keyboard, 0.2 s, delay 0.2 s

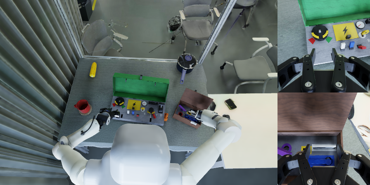R 454 1174 449, 24 86 45, 89 0 -46, 65. L -166 1087 437, 19 78 59, 95 0 -30, 41. Camera 1273, 1 88 47, 100 -1 0

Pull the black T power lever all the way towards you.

R> a28 r14 w7 k1 q3 x55
